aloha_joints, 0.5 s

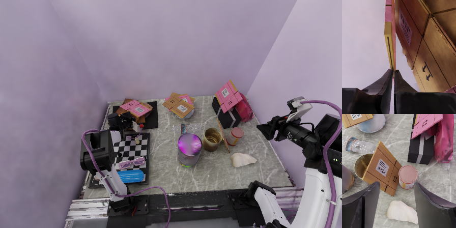R joints -31 46 73 -55 -44 -21, 220 -313 347, 90 26 -34, 28 -96 0, 48. L joints 12 111 54 33 31 108, 520 348 108, 87 -35 -35, -29 21 -93, 4. Camera -82 72 826, 63 -1 -78, -5 -100 -3
[0.202, 1.934, 0.935, 0.568, 0.536, 1.890, 0.05, -0.547, 0.801, 1.267, -0.964, -0.769, -0.359, 0.54]

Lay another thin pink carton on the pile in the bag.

[0.203, 1.940, 0.926, 0.593, 0.508, 1.888, 0.00, -0.547, 0.801, 1.267, -0.964, -0.769, -0.359, 0.54]
